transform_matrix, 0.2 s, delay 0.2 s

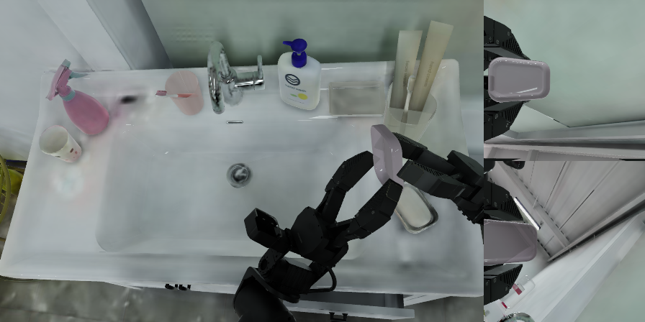R 384 -120 310, 8 83 55, 81 27 -52, 70. L 368 -108 290, 57 -62 54, -80 -28 53, 69. Camera 148 6 869, 37 15 -92, 5 -99 -14
right matrix: 0.585 0.807 0.076 0.384 -0.485 0.274 0.830 -0.120 0.650 -0.523 0.552 0.310; gripper: 0.070
left matrix: 0.174 -0.805 0.567 0.368 0.736 -0.276 -0.618 -0.108 0.654 0.525 0.545 0.290; gripper: 0.069

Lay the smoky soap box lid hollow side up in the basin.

right matrix: 0.587 0.806 0.074 0.384 -0.484 0.276 0.830 -0.118 0.649 -0.524 0.552 0.310; gripper: 0.084
left matrix: 0.175 -0.805 0.567 0.368 0.736 -0.276 -0.619 -0.108 0.654 0.526 0.544 0.290; gripper: 0.057
